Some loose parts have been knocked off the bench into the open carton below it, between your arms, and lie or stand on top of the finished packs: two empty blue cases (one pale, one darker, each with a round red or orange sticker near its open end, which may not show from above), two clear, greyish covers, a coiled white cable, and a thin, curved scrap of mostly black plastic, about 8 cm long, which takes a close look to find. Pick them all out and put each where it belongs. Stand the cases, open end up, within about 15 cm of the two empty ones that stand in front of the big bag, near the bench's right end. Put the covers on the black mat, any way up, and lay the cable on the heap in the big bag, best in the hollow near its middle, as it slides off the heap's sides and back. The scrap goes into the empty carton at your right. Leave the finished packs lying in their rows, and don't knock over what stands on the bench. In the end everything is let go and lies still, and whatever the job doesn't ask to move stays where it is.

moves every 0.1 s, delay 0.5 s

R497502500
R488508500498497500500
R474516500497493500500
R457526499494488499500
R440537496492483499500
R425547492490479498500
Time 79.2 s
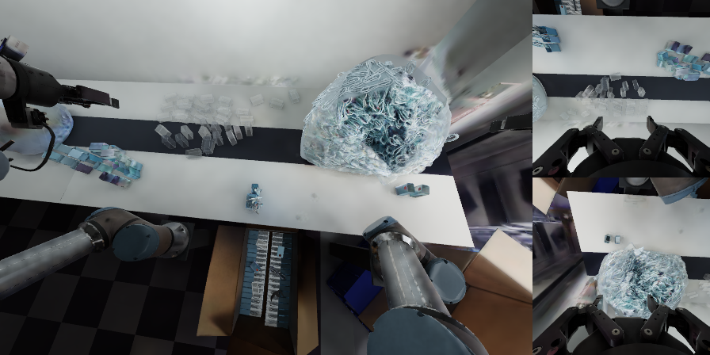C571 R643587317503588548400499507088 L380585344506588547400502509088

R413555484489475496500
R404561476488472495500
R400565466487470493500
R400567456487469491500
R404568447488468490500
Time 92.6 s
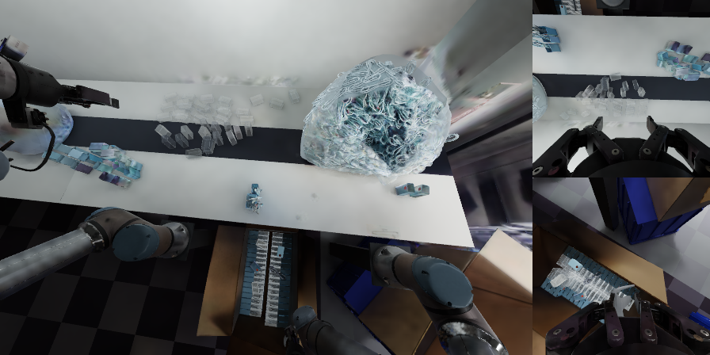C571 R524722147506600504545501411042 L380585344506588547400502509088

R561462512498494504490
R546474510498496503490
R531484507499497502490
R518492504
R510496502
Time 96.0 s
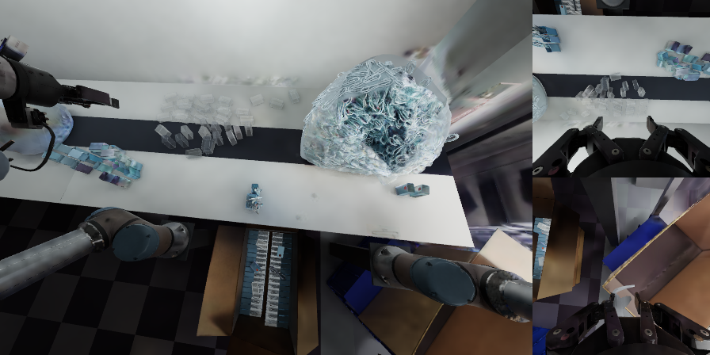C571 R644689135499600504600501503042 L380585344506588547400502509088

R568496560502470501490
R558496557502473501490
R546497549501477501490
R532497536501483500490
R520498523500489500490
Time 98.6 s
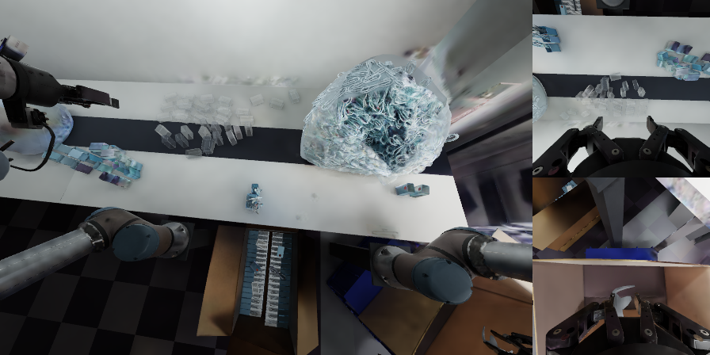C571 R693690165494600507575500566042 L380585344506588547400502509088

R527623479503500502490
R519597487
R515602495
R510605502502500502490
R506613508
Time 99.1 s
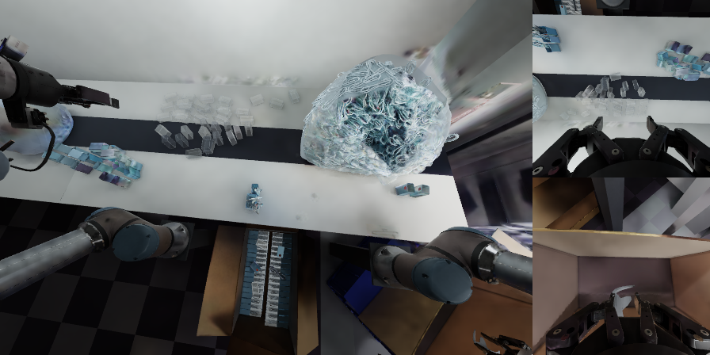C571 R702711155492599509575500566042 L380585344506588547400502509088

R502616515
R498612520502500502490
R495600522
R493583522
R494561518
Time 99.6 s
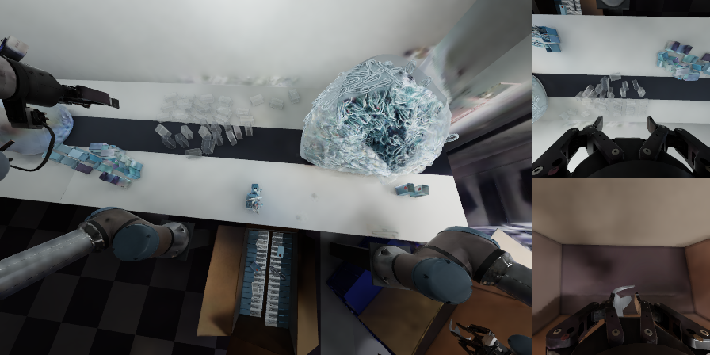C571 R709743151491599511575500566042 L380585344506588547400502509088

R495540513
R497523508
R498512505
R499506503
R500503502
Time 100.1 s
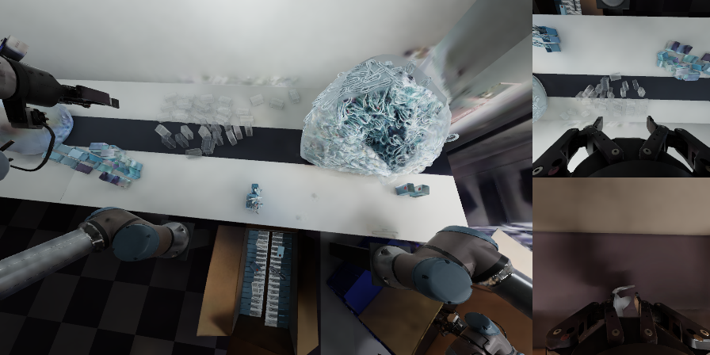C571 R708774155489599513575500566042 L380585344506588547400502509088

R500502501
hold
hold
R500501501500499500528
R500501501500499500528
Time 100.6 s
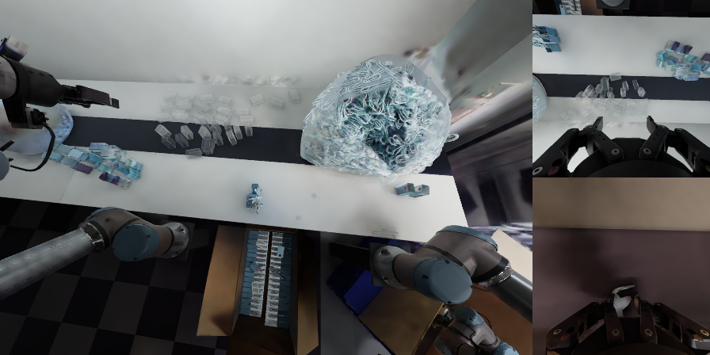C571 R707781158489599513575500566042 L380585344506588547400502509088

R500500501500499500528
R500500500500500500528
R500499500500500500527
R500499500500500500514
R500493500
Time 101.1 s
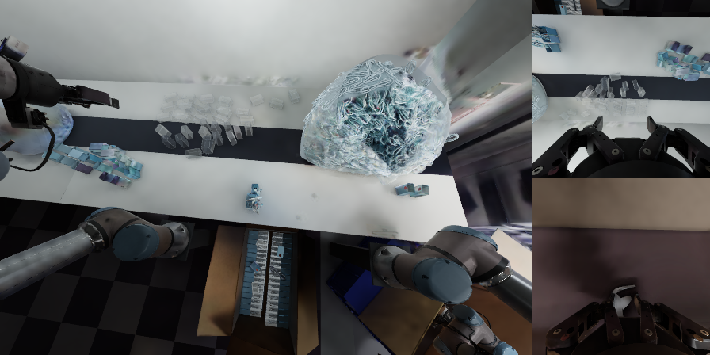C571 R707782158489599513575500566042 L380585344506588547400502509088

R500488500
R500488500
R500490500
R500493500
R500496500
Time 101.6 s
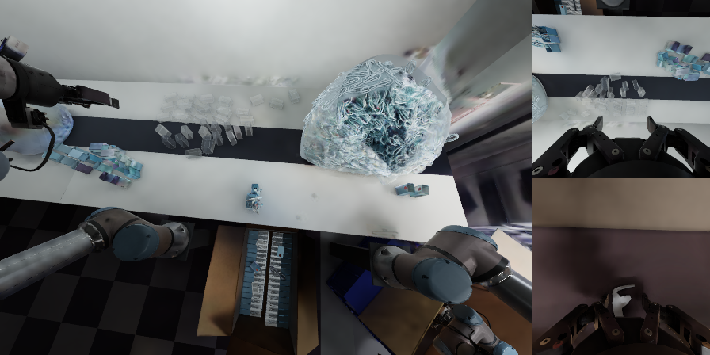C571 R707782158489599513575500566070 L380585344506588547400502509088

R500498500
hold
hold
hold
hold
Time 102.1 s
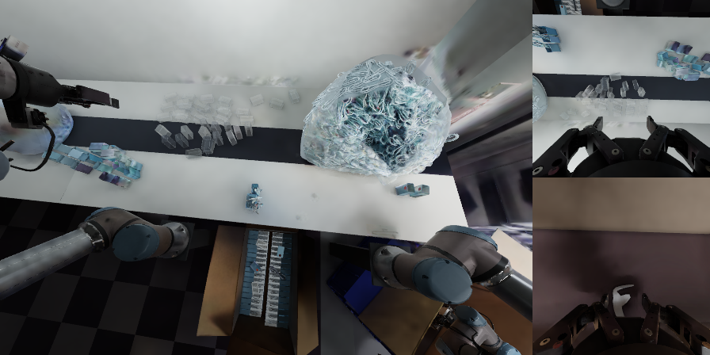C571 R707779158489599513575500566070 L380585344506588547400502509088

R499497498
R497487492
R492470484
R485450474
R476430467
R467411463
R456397463
R446386467
R455410477
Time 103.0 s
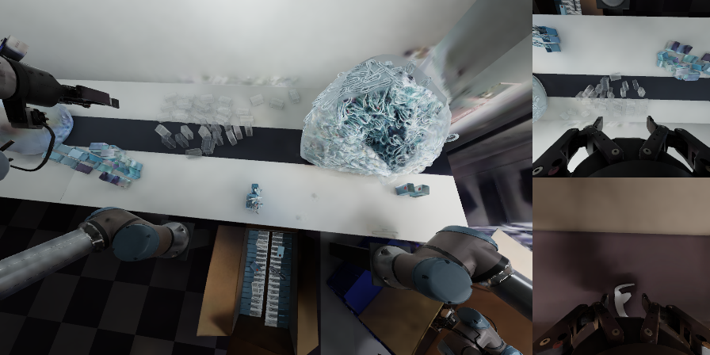C571 R707776157489599513575500566070 L380585344506588547400502509088

R448407485
R442406494
R433400502500500501500
R427399512
R426404523
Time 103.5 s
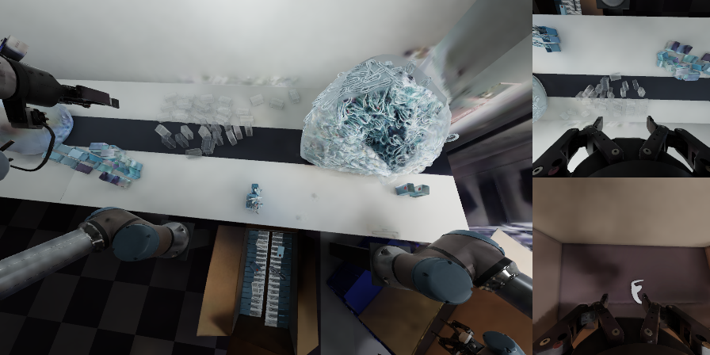C571 R697749146489599513575500566070 L380585344506588547400502509088

R428414532501500501500
R434426538
R442439540
R451452539
R462465535
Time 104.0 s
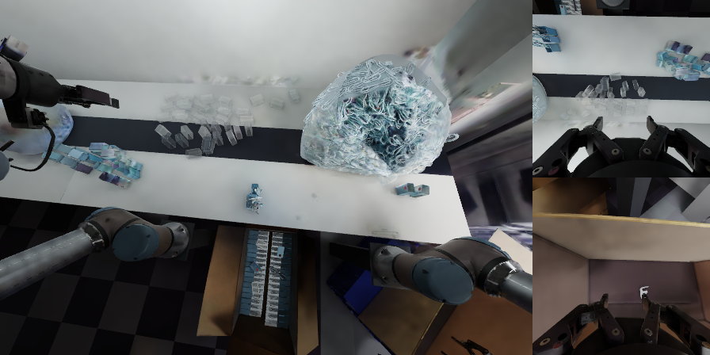C571 R679720144488598513575500566070 L380585344506588547400502509088

R473476527
R483486518
R490492511
R494496506
R497498503
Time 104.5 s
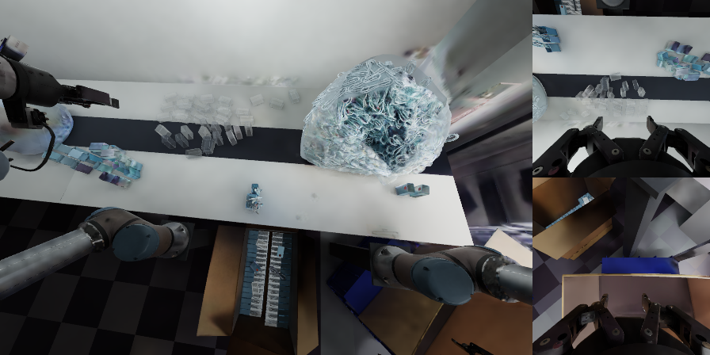C571 R660698154488598513575500566070 L380585344506588547400502509088

R498499501
hold
hold
hold
hold
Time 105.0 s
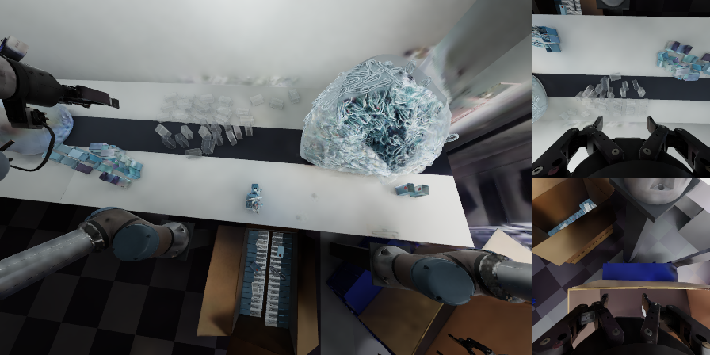C571 R655693159488598514575500566070 L380585344506588547400502509088

hold
R498501499501501500500
R492501495501502500500
R482501489501504499500
R469501482501507497500
R455501477501509495500
R441501473501512494500
R428501472501514492500
R416501474500516491500
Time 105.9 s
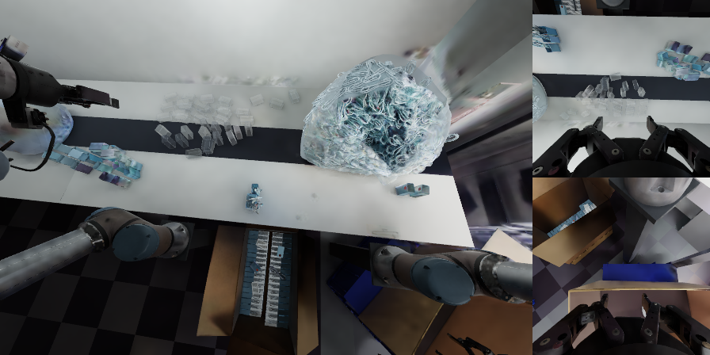C571 R654693159488598514575500566070 L380585344506588547400502509088

R405502478499517491500
R397502485498518490500
R392502494497518490500
R390501502496519491500
R392501511495518492500
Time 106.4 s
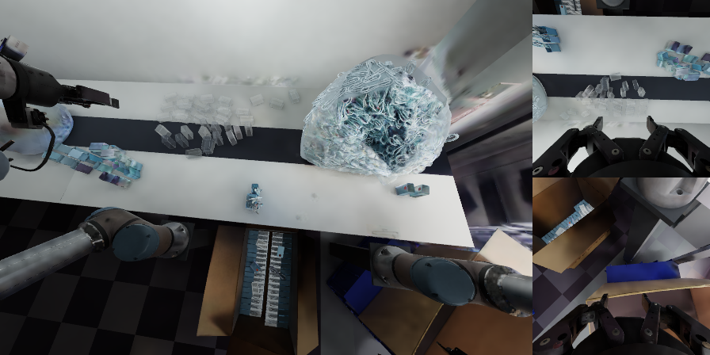C571 R640694153494598517581495558070 L380585344506588547400502509088

R396501519494518493500
R404501526494517494500
R414501529494515495500
R426501530494513496500
R441500527495510497500
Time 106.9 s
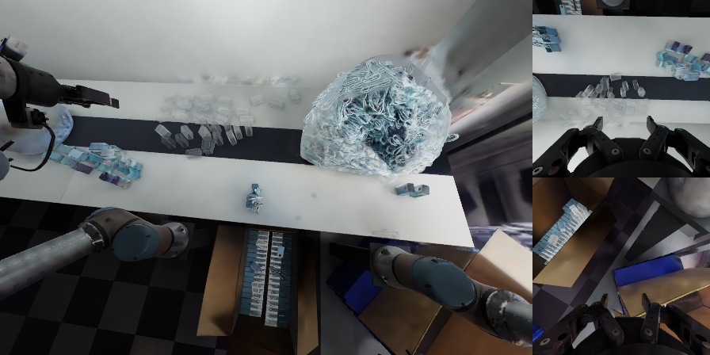C571 R609694148507599515590487542070 L380585344506588547400502509088

R457500521496508498500
R472500514497505499500
R484500508498503499500
R491500504
R495500501
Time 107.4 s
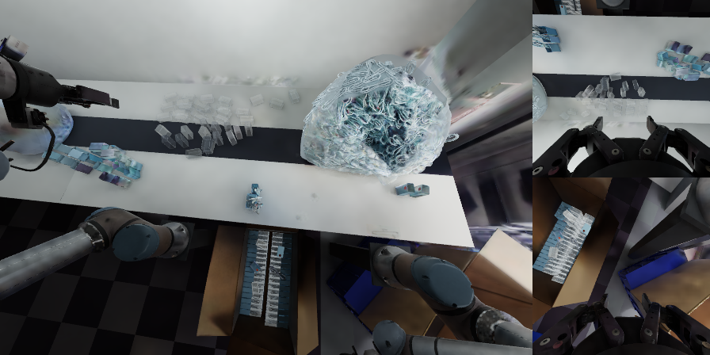C571 R582695155515599508595483527070 L380585344506588547400502509088

R497500500
hold
hold
hold
hold
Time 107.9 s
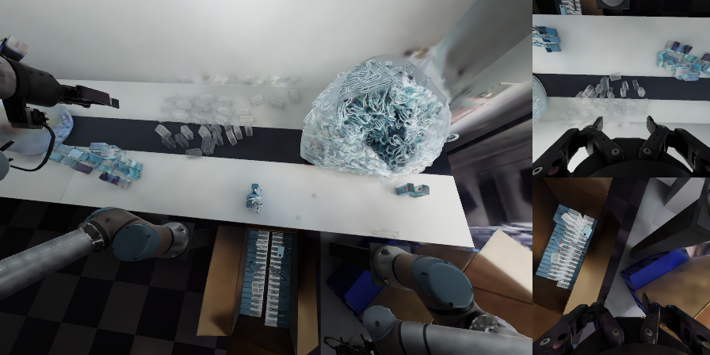C571 R573695160517598504596483523070 L380585344506588547400502509088

hold
R497500499
R486502496
R469505492501500502500
R448510487
R426517483501501504500
R405526480501501504500
R387538479502502505500
R372552480502502505500
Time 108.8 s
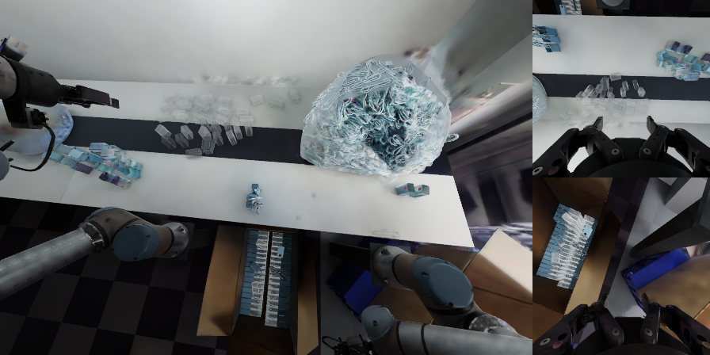C571 R572695159517598504596482523070 L380585344506588547400502509088

R398545486502501504500
R392557489502501505500
R388572493502502505500
R411560496502501504500
R402577499502502505500
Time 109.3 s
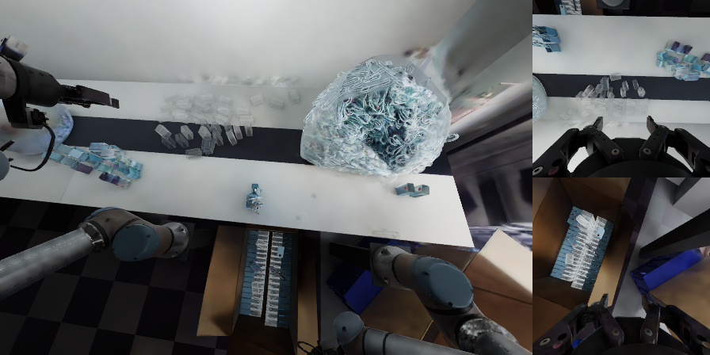C571 R549700154514599505597485522070 L380585344506588547400502509088

R399593504503502505500
R420578505502501504500
R416595510503502505500
R418608516503502505500
R436589515502502504500
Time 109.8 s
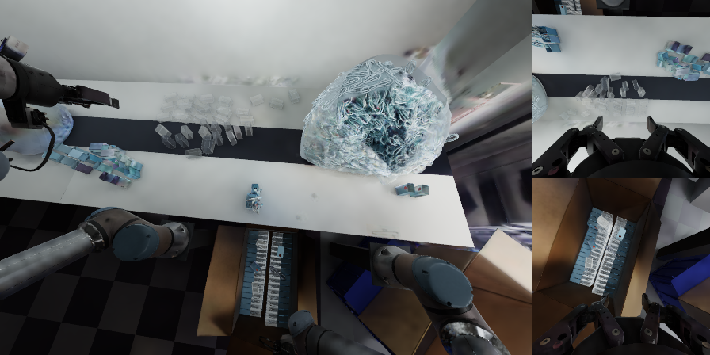C571 R516718150509599506597489520070 L380585344506588547400502509088

R437602520503502504500
R443610524503502504500
R457589520502501503500
R461597524502501503500
R468598526502501503500
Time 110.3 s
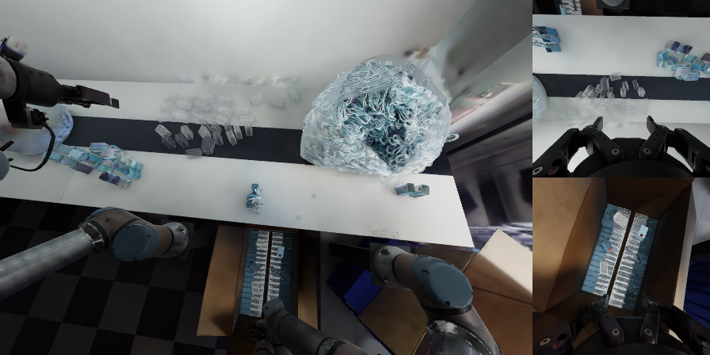C571 R490744151505600509598494518070 L380585344506588547400502509088

R473601529503501504500
R479596528503502504500
R485583525503501503500
R491562520502501502500
R495540513
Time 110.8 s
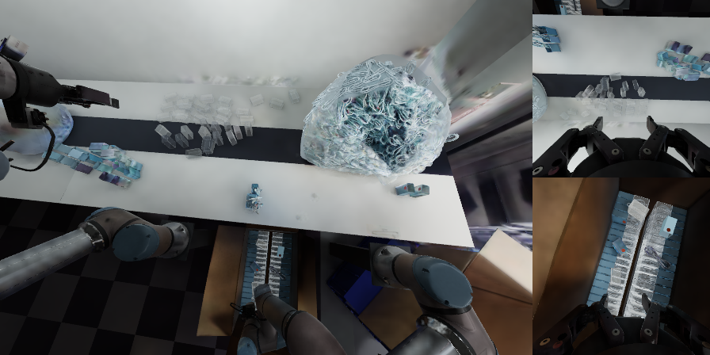C571 R474774157502599511599497516070 L380585344506588547400502509088

R498523508
R499512505
R500506503
R500503502
hold
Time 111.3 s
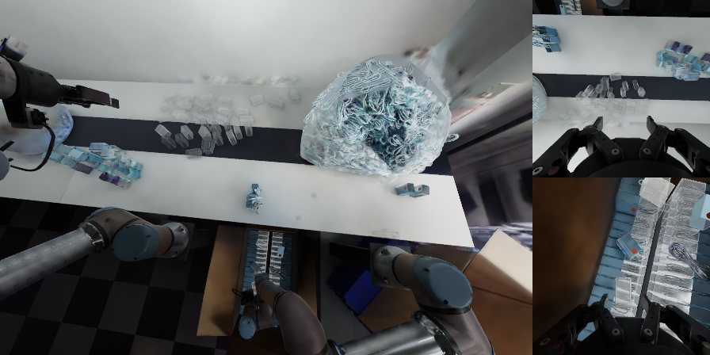C571 R468800164499599513599499515070 L380585344506588547400502509088

hold
hold
hold
hold
R500505499
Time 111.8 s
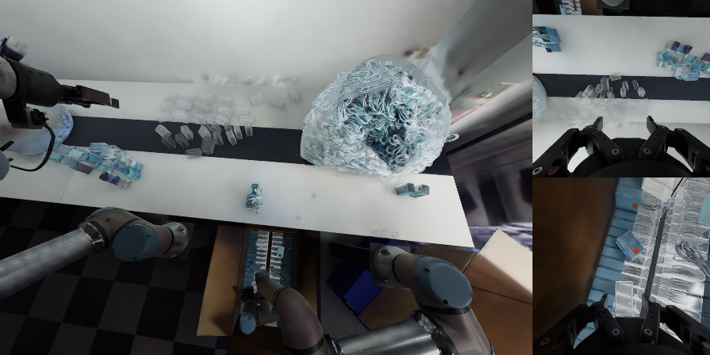C571 R467804166498599514599500515070 L380585344506588547400502509088

R500511498
R499516497
R499519497500499500500
R500519497
R500519497
R501515497
R501512498500499500460
R501509498500499500460
R501506499500499500460
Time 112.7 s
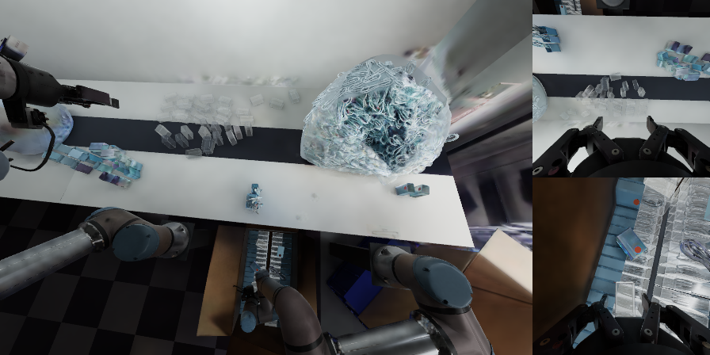C571 R467808166498599514599500515070 L380585344506588547400502509088

R500504499
R500502499500500500460
R500501499500500500460
R501501499500500500460
R501501499500500500460
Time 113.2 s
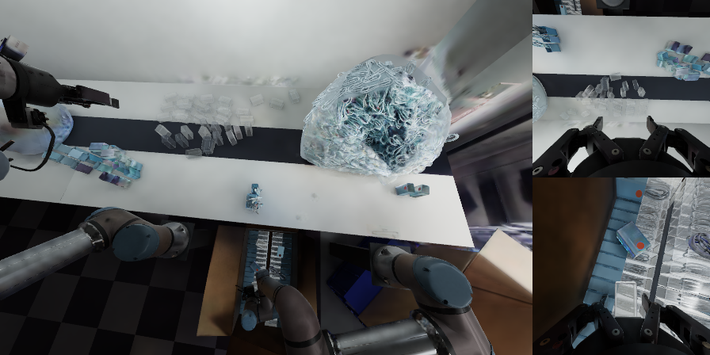C571 R467812165498599514599500516066 L380585344506588547400502509088

R501495499500500500460
R501489499
R501483499
R500477499
R499474498
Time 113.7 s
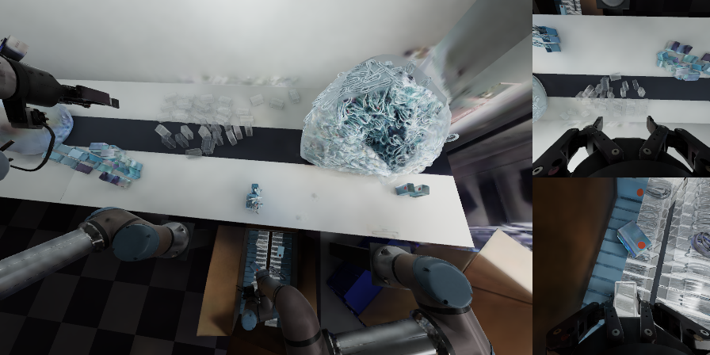C571 R467812165498599514599500516042 L380585344506588547400502509088

R499479499
R499485499
R499491499
R499494499
R499496499
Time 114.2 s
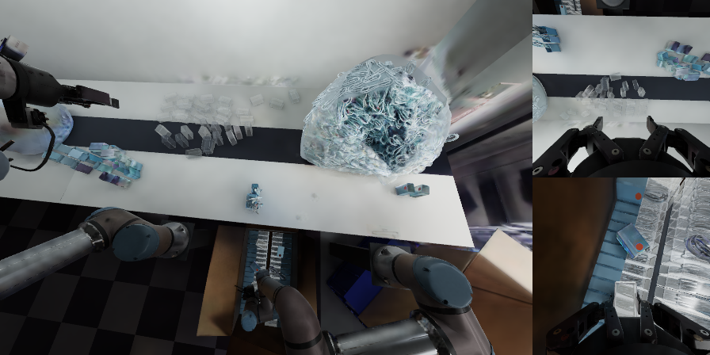C571 R467810165498599514599500516042 L380585344506588547400502509088

R499497499
hold
hold
hold
hold
